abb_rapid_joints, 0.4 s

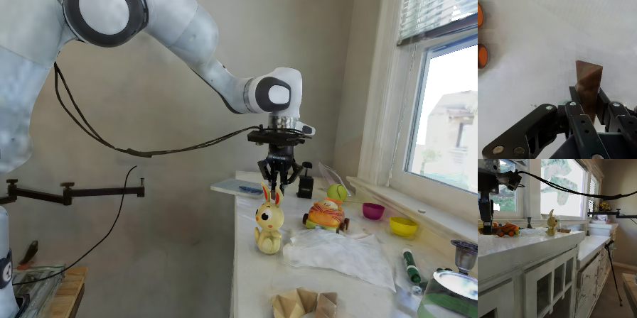R joints -10 24 26 -94 -13 117 -21, 660 139 48, 2 0 -100, -67 74 -2, 22. Camera 308 -579 248, 30 94 -14, 95 -29 8
MoveAbsJ [-9.8,24.4,25.9,-93.7,-12.7,117.1,-21.2], vmax, fine, tool0;
g_MoveTo 21.8;

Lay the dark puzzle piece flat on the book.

MoveAbsJ [0.7,30.4,26.5,-79.5,-13.8,107.3,-15.4], vmax, fine, tool0;
g_MoveTo 0.2;
